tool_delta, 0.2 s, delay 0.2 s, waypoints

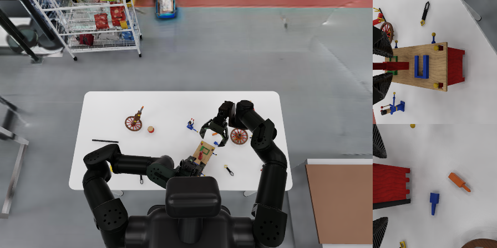R 113 1276 396, -25 87 -43, 86 -1 -51, 87. L 45 1174 281, 28 84 47, -86 0 51, 25. Camera 1346, -1 93 37, 100 1 0

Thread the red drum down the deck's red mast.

R497499500501498500499 L500502493500500500501
